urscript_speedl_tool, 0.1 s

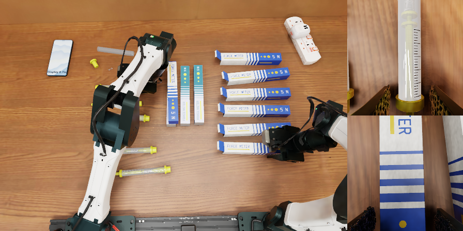R 301 777 165, -47 88 4, 3 -3 100, 54. L -131 786 386, -43 90 0, 2 1 100, 36. Camera 801, -1 94 34, 100 1 0

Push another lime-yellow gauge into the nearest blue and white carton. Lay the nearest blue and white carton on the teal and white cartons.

speedl(in_tool([0.000, 0.000, 0.000, 0.00, 0.00, 0.00]), a=5) # right
rq_move(126) # right
speedl(in_tool([-0.003, 0.003, -0.001, 0.00, -0.05, 0.01]), a=5) # left
rq_move(181) # left
